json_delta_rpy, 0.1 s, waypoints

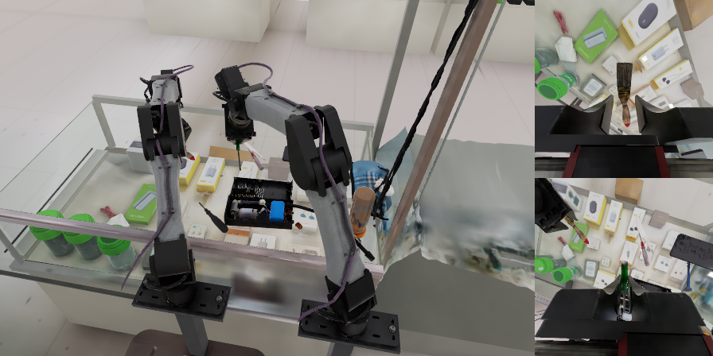R 421 153 141, 62 25 -74, 31 -95 -7, 12. L 507 391 18, 20 27 -94, 79 -61 -1, 43. Camera -370 -74 774, 71 13 -69, 18 -98 0

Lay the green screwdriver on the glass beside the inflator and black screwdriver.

{"right": {"position": {"x": -8.0, "y": 13.4, "z": -19.9}, "rotation": {"roll": -0.9, "pitch": 2.9, "yaw": 2.1}, "grip": 0.00}, "left": {"position": {"x": -1.2, "y": -0.6, "z": -3.2}, "rotation": {"roll": 0.6, "pitch": 0.7, "yaw": 0.1}}}
